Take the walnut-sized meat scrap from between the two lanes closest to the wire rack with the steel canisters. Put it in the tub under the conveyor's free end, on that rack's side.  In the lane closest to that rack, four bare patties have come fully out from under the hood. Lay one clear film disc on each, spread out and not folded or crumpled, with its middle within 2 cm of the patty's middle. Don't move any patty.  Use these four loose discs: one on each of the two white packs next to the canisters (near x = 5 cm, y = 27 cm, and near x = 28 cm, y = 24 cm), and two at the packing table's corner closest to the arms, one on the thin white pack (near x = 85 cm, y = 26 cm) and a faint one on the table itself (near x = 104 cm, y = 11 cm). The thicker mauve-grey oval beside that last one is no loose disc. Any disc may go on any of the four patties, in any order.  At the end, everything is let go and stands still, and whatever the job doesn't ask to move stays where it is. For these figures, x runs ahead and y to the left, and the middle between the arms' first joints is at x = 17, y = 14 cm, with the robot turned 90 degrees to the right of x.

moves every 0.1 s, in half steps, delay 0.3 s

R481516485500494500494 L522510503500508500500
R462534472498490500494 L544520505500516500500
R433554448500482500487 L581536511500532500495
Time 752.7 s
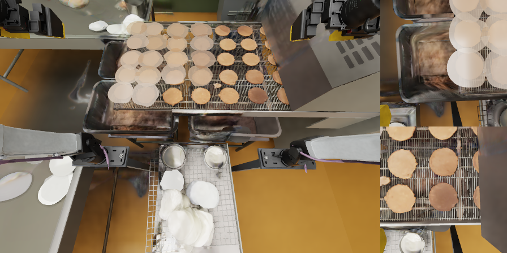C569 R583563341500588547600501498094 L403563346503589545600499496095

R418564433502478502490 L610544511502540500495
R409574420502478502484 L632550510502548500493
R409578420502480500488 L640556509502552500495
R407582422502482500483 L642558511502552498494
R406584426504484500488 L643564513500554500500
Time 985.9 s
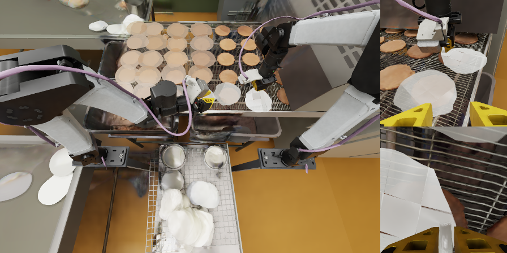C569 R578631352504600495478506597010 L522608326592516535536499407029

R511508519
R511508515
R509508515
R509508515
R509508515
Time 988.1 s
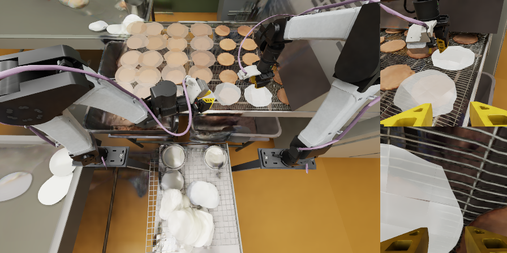C569 R579631357503600491479510597028 L522608326592516535536499407029

R404414466505528548507
R396416460503526550500
R401420456501524548505
R411430452497522546500
R436456460494516534500
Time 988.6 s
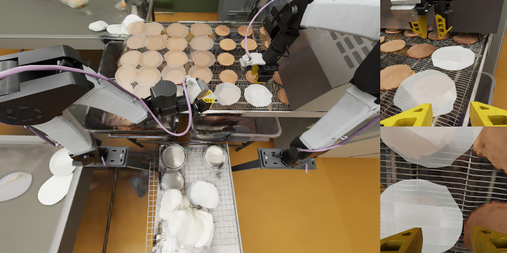C569 R570617354484599497492502600038 L522608326592516535536499407029

R458478465493510522500
R474490472493506514500
R480492475495502510500
R481492477497502510500
R481492477498500508500
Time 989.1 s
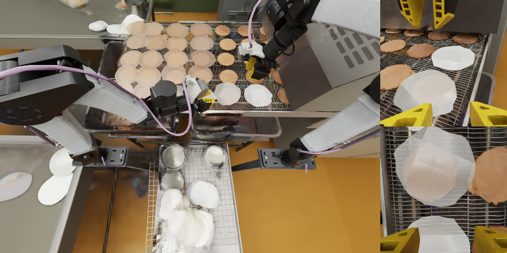C569 R560607351466594500503501600042 L522608326592516535536499407029

R485490485500500508500
R488492493
R496498496
hold
hold
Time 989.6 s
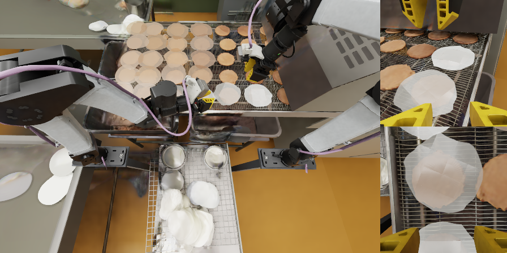C569 R557606348463593499503503600042 L522608326592516535536499407029

hold
hold
L481490509495504514505
L463480518490508527505
L448444529492514530508
L452410533496520526506
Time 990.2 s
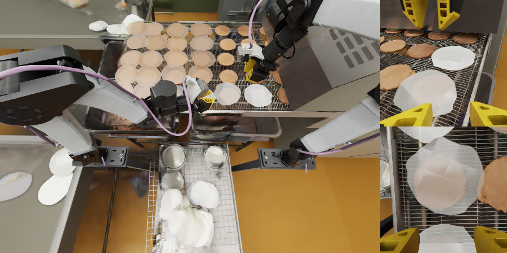C569 R557606348462592499504503600042 L521609326592519535536499407030

L460402530498526526509
L460408528498528528506
L460412526500530528509
L460414530502530528506
L460414532504530528509
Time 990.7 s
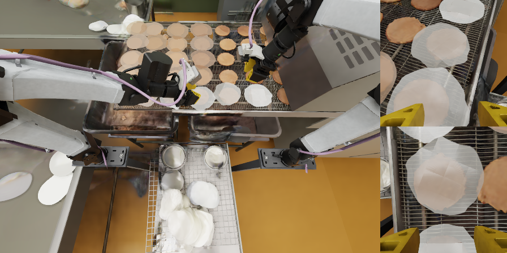C569 R557606348462592499504503600042 L507607332580555525533496406043

L460418536506530530506
L459434542506530534509
L457452543504530538507
L457460545506528538508
L459462548510526537505
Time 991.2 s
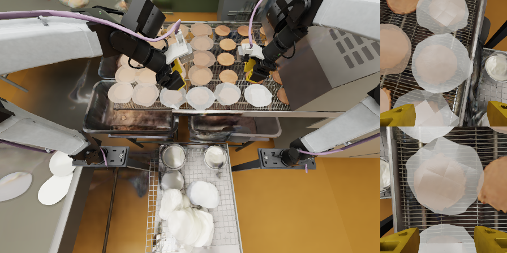C569 R557606348462592499504503600042 L493594337561579509521494402057

L476474539511520523500
L492488530511512509500
L499498518508508502500
L501502512
L501500510
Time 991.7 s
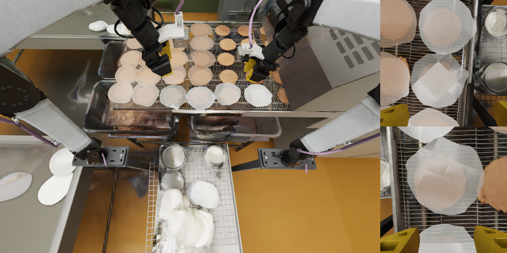C569 R557606348462592499504503600042 L485586342540592500508496400066

L501500510
L502500508
L502500504
hold
hold
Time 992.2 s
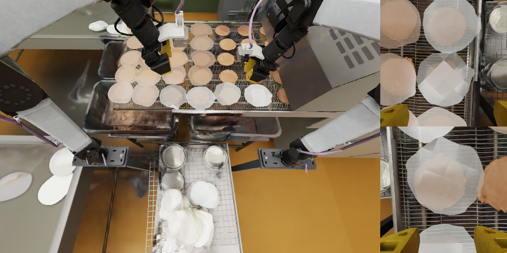C569 R557606348462592499504503600042 L485586344539592501505499400066

hold
hold
hold
hold
hold
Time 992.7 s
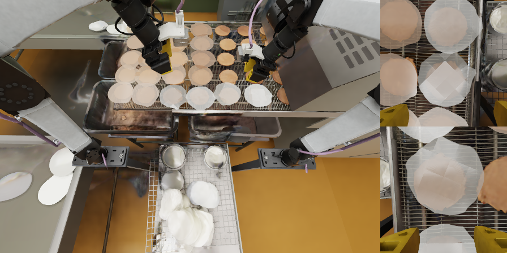C569 R557606348462592499504503600042 L485586344539592501505499400066

hold
hold
hold
hold
hold
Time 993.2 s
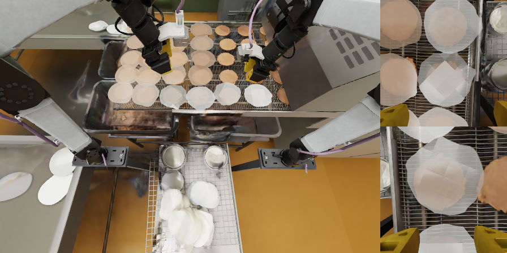C569 R557606348462592499504503600042 L485586344539592501505499400066

hold
hold
hold
hold
hold
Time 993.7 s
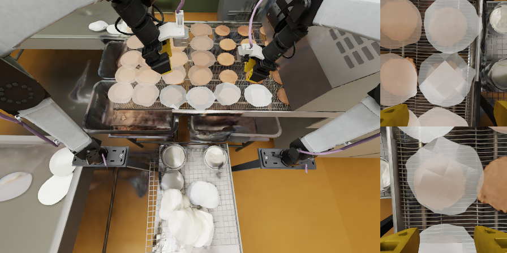C569 R557606348462592499504503600042 L485586344539592501505499400066

done
